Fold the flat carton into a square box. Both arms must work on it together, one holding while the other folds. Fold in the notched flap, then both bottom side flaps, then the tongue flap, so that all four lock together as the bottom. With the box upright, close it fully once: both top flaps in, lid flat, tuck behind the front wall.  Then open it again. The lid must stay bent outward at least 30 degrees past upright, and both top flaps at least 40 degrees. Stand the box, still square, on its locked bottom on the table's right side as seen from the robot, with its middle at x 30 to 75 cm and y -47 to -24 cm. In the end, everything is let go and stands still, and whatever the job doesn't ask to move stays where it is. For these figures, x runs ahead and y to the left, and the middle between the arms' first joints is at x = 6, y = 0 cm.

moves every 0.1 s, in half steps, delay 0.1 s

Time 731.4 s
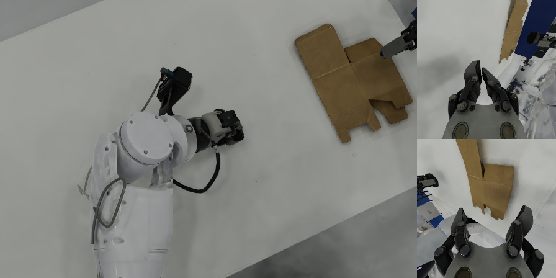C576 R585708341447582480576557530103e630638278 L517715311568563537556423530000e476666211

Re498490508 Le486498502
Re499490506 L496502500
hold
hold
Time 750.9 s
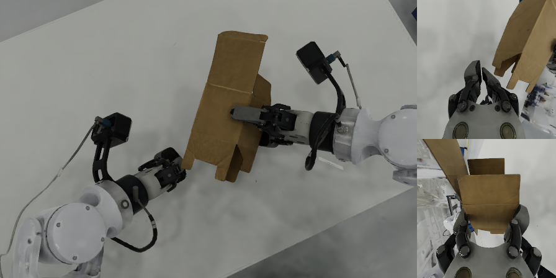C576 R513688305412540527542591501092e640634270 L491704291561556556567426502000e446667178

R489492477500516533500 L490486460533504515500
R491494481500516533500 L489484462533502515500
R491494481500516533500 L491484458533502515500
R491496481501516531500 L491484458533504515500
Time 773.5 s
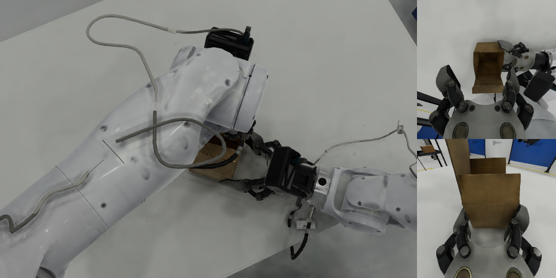C576 R508716296406510531532501595091e626656263 L505694304505599511596499471102e451617241

L505534503
L498536499
L502532496
L502526496
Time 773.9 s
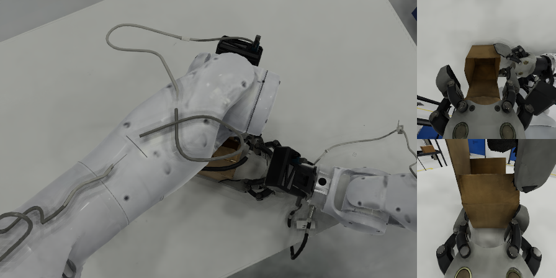C576 R508716296406510531532501595091e626656263 L507700304503599510595500470102e455618242

L502512496498500499481
L501502498498500499481
L500496500498500495468e497486503
L503496499497500492479e493488501
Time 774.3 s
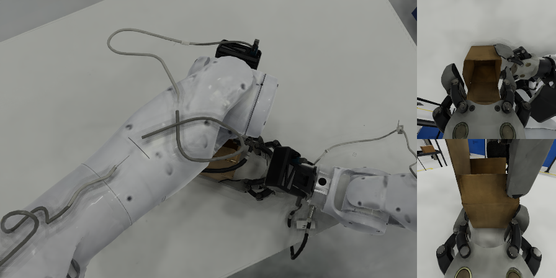C576 R508716296406510531532501595091e626656263 L507703304505599509595498470082e455619242

L494498504497500488468
L497504503494500480478
L493512501495498487473
L494516499497496497484
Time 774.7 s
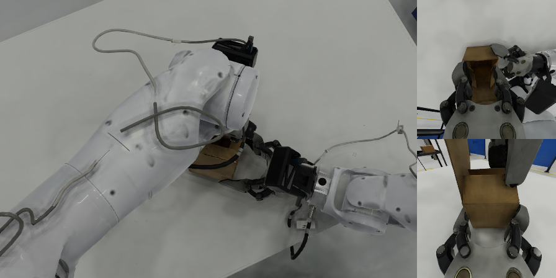C576 R508716296406510531532501595091e626656263 L507702304514599506595488470045e453619241

L501516498500498500490
L503512499
L502508496
L501504498
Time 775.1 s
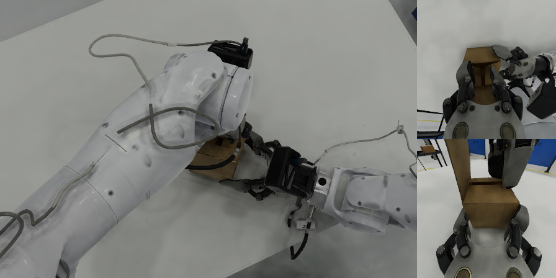C576 R508716296406510531532501595091e626656263 L507705304515599506595488471032e453621241

hold
hold
L501460498500500485500
L501418498500498471500
L492394503501496465507
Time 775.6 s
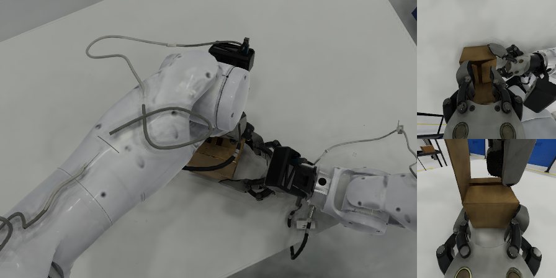C576 R508716296406510531532501595091e626656263 L508700303522597505594481471032e450620240

L489394499503496466507
L482430472501498478506
L472464447501498489500
L474484442
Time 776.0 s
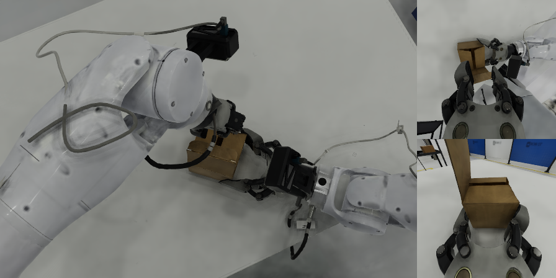C576 R508716296406510531532501595091e626656263 L507684300540592506589463472039e437617233

L475492440
L476496434
L475500435
L483532466
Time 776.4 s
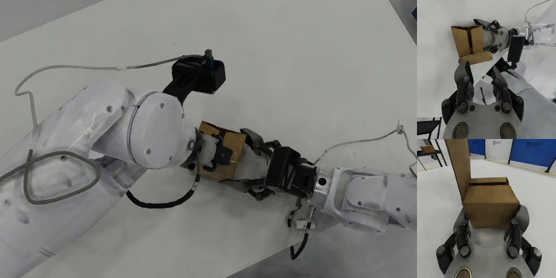C576 R508716296406510531532501595091e626656263 L503682287541591506588462472039e428617225

L492562490
L499550493
L509522524
L517504554
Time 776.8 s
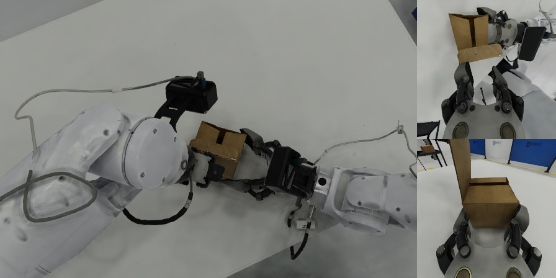C576 R508716296406510531532501595091e626656263 L501690285541591506588462473039e427620222

L517502550
L516506538
L511512534
L510514531
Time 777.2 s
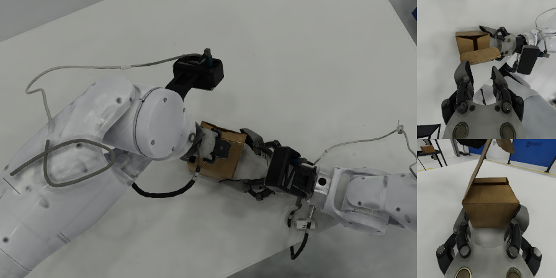C576 R508716296406510531532501595091e626656263 L503692294541591507588462472039e433621228

L508514521
L507514514
L505514509
L504514506
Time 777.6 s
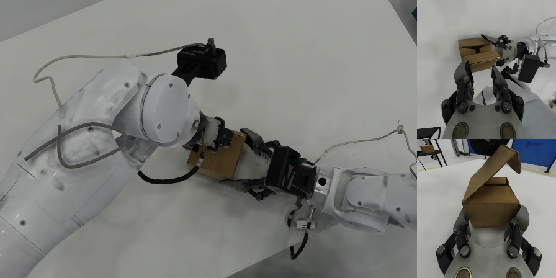C576 R508716296406510531532501595091e626656263 L504694299541591507588462472039e436622231

L503514508
L503514508
L503514508e510516502
L503508503e507514499
